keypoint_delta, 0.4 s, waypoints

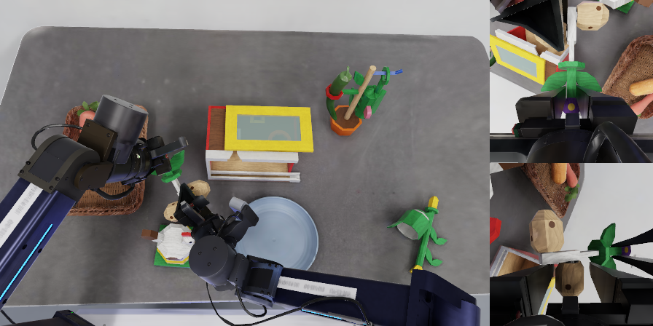R -77 674 248, -41 27 87, -36 -92 12, 47. L -128 617 292, 26 86 44, -90 38 -20, 13. Camera 865, 4 90 43, 100 -4 0

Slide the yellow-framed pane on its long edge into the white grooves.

R521493472509503503503496503 L499500500504496503482507498
